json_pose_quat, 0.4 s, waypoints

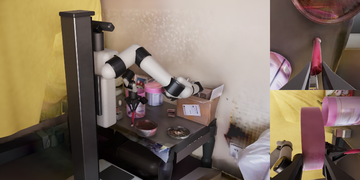R 409 -125 259, 9 99 -13, -1 -13 -99, 32. L 302 33 114, 2 0 -100, -100 1 -2, 17. Camera -1063 -1122 905, 72 60 -34, 64 -77 0
{"right": {"position": [0.409, -0.125, 0.259], "rotation": [0.659, -0.751, 0.030, -0.030], "gripper": 0.032}, "left": {"position": [0.302, 0.033, 0.114], "rotation": [0.005, -0.704, 0.710, -0.007], "gripper": 0.017}}

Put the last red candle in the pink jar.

{"right": {"position": [0.410, -0.124, 0.261], "rotation": [0.663, -0.747, 0.031, -0.031], "gripper": 0.000}, "left": {"position": [0.312, 0.043, 0.275], "rotation": [0.003, -0.706, 0.708, 0.002], "gripper": 0.000}}
